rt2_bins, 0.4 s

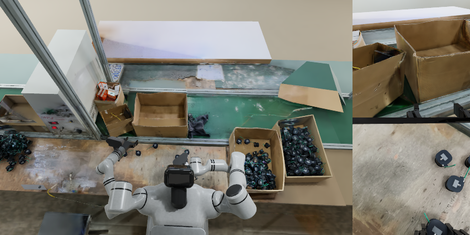R 213 -48 42, 11 9 -99, 61 -79 0, 38. L 421 328 111, 77 -21 -60, -28 -96 -2, 66. Camera -152 6 1323, 53 2 -85, 3 -100 0

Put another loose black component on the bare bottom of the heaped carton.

0 136 106 158 128 128 128 255 128 128 128 128 128 128 0
